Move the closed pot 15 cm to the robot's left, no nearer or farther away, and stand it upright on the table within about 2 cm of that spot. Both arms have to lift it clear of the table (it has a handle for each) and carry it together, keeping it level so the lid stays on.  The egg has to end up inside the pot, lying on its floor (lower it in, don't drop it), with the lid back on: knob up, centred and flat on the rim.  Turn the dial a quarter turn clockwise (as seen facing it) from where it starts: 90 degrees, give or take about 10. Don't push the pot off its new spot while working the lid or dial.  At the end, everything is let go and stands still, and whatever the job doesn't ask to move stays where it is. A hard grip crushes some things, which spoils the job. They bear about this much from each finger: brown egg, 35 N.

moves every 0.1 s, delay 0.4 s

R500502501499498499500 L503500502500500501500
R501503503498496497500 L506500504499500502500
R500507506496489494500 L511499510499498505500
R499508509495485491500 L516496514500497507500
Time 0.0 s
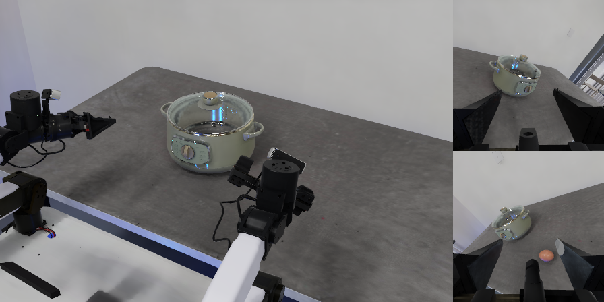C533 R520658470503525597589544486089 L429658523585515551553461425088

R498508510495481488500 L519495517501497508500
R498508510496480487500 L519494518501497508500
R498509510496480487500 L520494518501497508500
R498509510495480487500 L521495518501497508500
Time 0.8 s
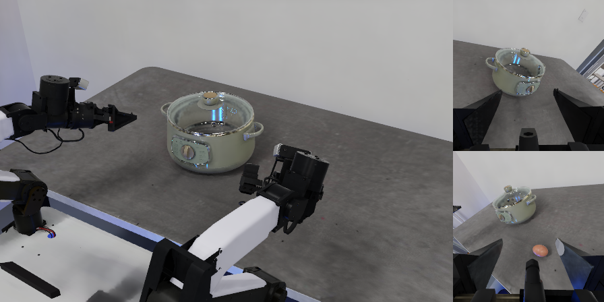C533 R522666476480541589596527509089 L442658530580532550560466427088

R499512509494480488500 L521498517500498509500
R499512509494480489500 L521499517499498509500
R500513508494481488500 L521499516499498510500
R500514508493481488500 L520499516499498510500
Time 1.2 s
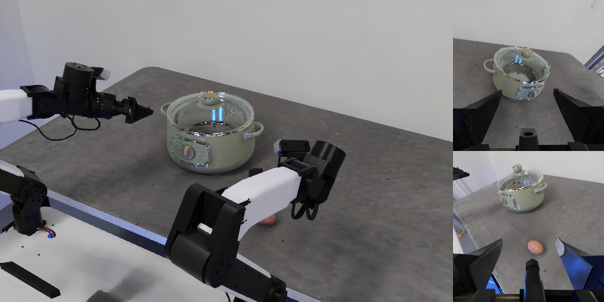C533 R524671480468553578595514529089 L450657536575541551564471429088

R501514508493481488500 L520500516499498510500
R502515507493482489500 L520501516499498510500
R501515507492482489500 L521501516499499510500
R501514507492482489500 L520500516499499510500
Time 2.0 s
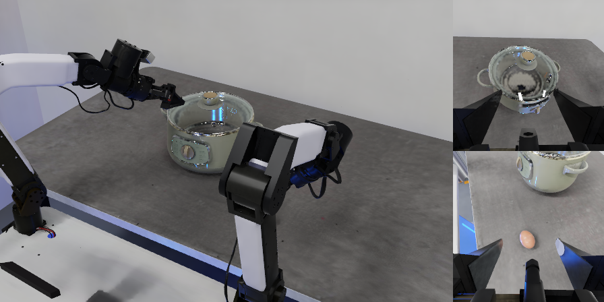C533 R526681488457576548573498568089 L467656547562560550571484431088

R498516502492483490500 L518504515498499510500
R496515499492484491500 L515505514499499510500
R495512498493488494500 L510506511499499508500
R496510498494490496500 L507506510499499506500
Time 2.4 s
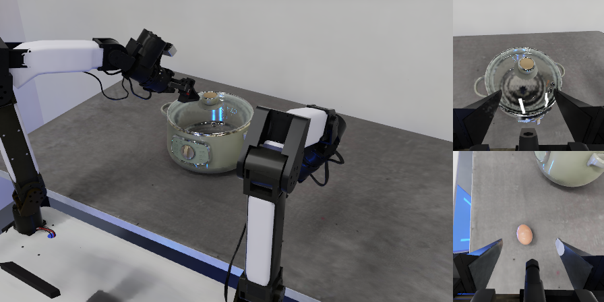C533 R527685491459585533558496581089 L475656552556566550573489433088

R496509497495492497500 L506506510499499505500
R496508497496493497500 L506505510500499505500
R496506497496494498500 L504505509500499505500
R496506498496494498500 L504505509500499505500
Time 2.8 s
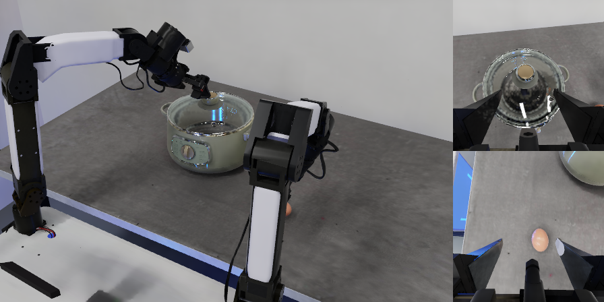C533 R527690492465592520542496591089 L480656556549572549575495434088

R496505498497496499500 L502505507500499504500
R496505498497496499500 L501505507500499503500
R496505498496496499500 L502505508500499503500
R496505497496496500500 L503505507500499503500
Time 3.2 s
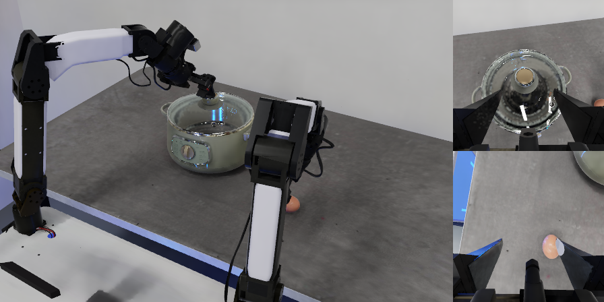C533 R526692492469594513533498594089 L483657559545575548575497434088

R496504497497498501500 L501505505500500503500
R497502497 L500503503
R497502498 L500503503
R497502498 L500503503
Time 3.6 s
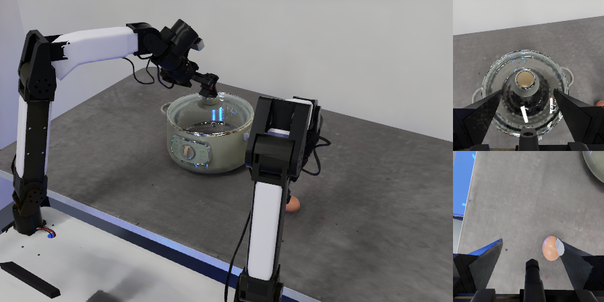C533 R526694492471595510529499596089 L484658560544576548575498434088

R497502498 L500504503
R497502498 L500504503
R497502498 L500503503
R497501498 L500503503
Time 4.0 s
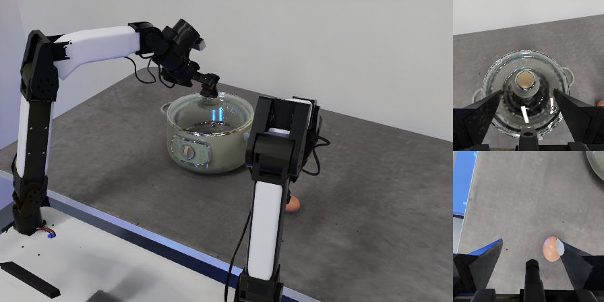C533 R526694492471595510529499596089 L484658560543576548575499434088

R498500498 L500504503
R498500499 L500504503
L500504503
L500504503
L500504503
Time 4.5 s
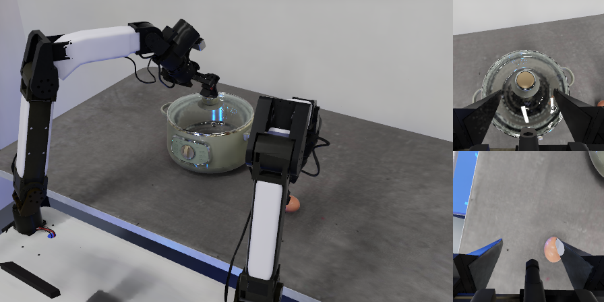C533 R525694492471595508528500596089 L484658560543576548575499434088

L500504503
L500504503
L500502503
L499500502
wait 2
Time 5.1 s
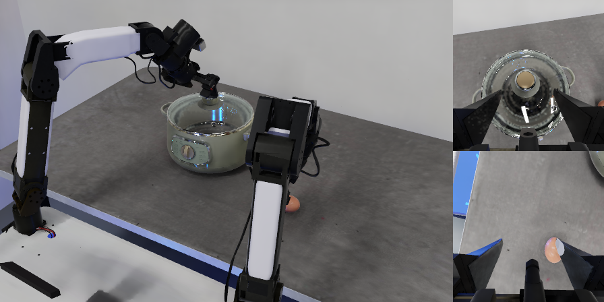C533 R525694492470595508528501596089 L485658561543577548575499434088

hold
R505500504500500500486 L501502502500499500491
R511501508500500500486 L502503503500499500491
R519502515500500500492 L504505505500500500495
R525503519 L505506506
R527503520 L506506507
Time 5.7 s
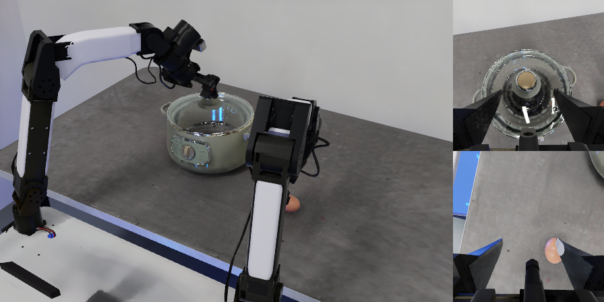C533 R525694492470595508528501596083 L484659561542577548575500434085

R527503520 L507507507
R520507516 L507507506
R513512511 L507506506
R503517506 L507506506
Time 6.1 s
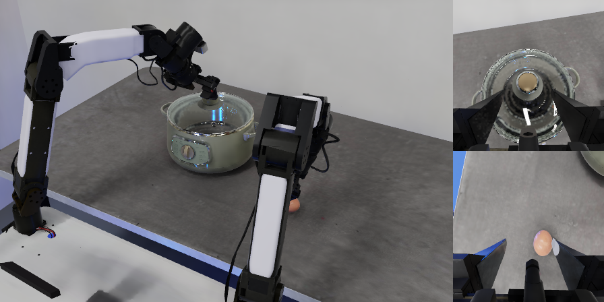C533 R532695498470595508529501596075 L485661563541577548576501434080

R498519504 L507506506
R497514503 L506504504
R497511504 L505503503
R498511503 L505502503
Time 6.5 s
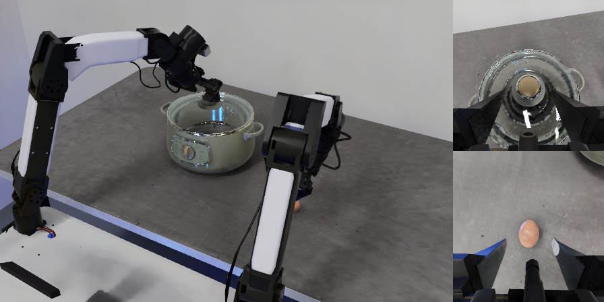C533 R539698503470595507528502596075 L487664565541577548576501435080

R498512502 L505503503
R498510502 L505503502
R499507503 L504502502
R499507503 L504501502
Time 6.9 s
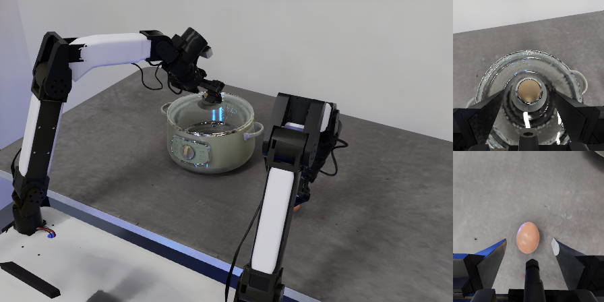C533 R538703504470595507527501596075 L488666567541577548576501435080

R499508502 L504502502
R498509502 L504502502
R499506502 L504502501
R500503502 L503501500
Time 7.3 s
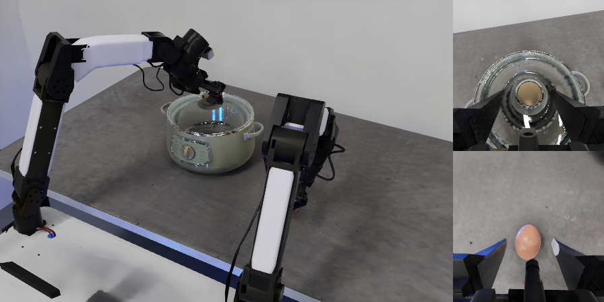C533 R537707504470595508527501596075 L489667568541577548576501435080

R501502501 L503500500
L503500500
L502500499
L502500499
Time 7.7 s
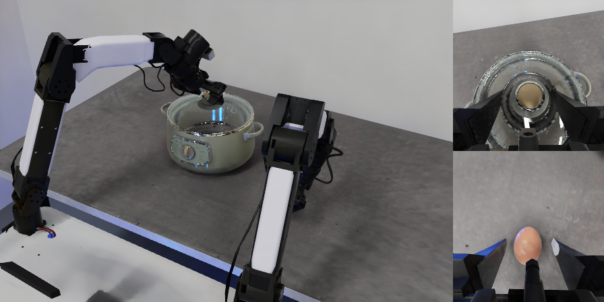C533 R536709504470595508527501596075 L489667568541577548576501435080

L502500500
L502500499
L502500499
L502500499
L502500499
L502500499
L502500499
L502500499
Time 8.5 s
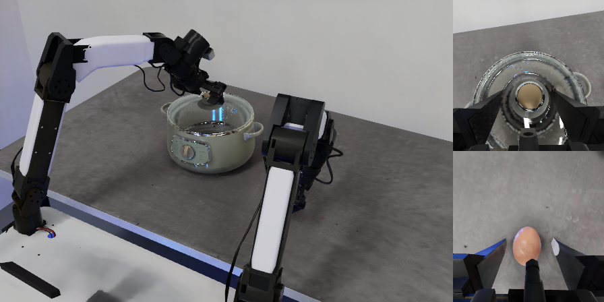C533 R536709505470595508528501596075 L489667568541577548576501434080

L502500499
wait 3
R500500500500500500492 L501500500500500500492
R500499500500500500492 L501500500500500500492
R500499500500500500484 L500500500500500500484
R500500500500500500484 L500500501500499500484
R500500500500500500484 L500500500500500500484
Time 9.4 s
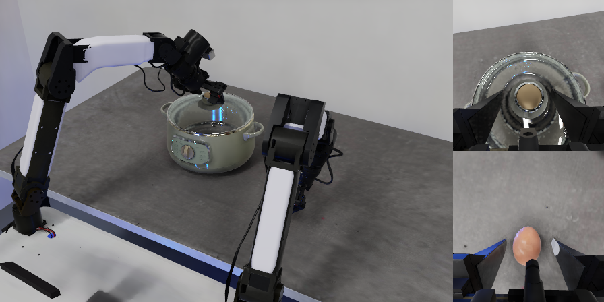C533 R536709505470595508528501596074 L489667568542577548575500434079

R500500500500500500484 L500500500500500500484
R500499500500500500484 L500500500500499500484
R500500500500500500484 L500500500500499500484
R500500500500500500484 L499501501500499500484
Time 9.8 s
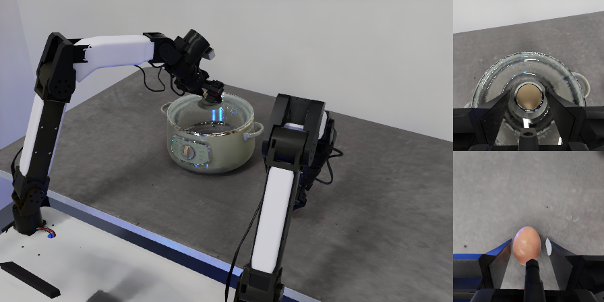C533 R536709505470595508528501596053 L489667568542577548575500434058

R500499500500500500492 L499500502501499500492
R500499500500500500492 L499500501501500500492
R500495500500500500492 L499496501500499500492
R500490500 L500492501
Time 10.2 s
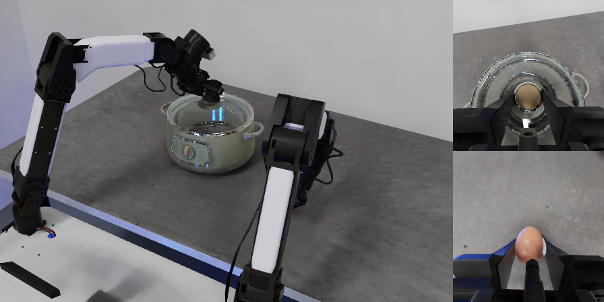C533 R536709505470595508528501596042 L490667568542577548575500434045

R499479501 L499482501
R498469501501501500490 L499472501
R492465504502504501490 L496467508502498498490
R486466507502507502490 L494464516504496496490
